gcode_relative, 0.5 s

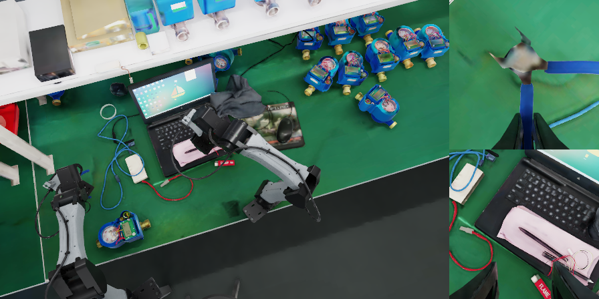R 286 -204 277, 55 21 -81, 33 -94 -2, 40. L 424 248 122, 43 22 -87, 41 -91 -2, 10. Camera -89 -34 1274, 27 -20 -94, -60 -80 0

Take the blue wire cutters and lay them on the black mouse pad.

T1 G91 G1 X16.0 Y121.1 Z-25.6 A0.2 B-6.0 C13.5 S39.8
T2 G91 G1 X-32.3 Y-96.4 Z23.0 A0.6 B-0.6 C-28.1 S0.0
